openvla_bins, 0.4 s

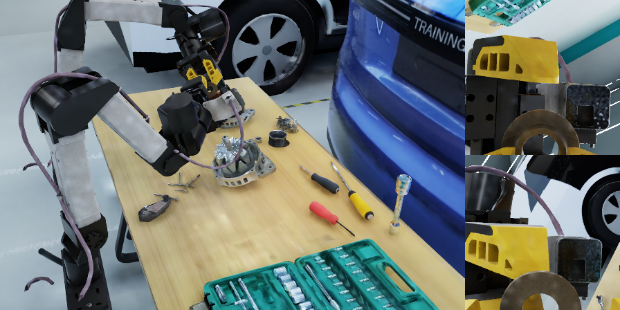R -53 -145 1182, 22 -67 71, 52 70 50, 59. L -59 -167 1201, 33 77 -54, 87 -47 -14, 23. Camera 759, 0 -86 -52

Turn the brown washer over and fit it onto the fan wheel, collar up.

149 142 106 128 143 137 162 126 130 136 145 143 118 28
